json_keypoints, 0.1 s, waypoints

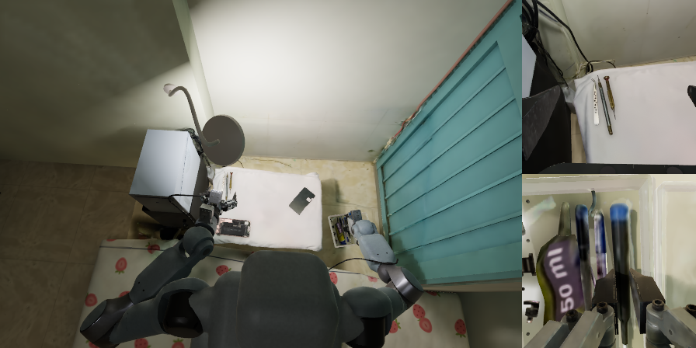R 410 -421 14, 26 -5 -97, 19 -98 10, 12. L 425 209 472, 82 -12 -56, -16 -99 -2, 101. Camera 35 45 1596, 38 1 -92, 6 -100 1
{"right": {"points": [379.2, -415.2, 130.0, 407.0, -404.8, 12.6, 413.1, -436.5, 15.7]}, "left": {"points": [326.1, 222.7, 538.8, 415.1, 148.6, 470.5, 434.1, 268.5, 473.0]}}

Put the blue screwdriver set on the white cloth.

{"right": {"points": [378.9, -414.0, 129.5, 407.9, -411.3, 12.6, 411.7, -430.8, 14.8]}}
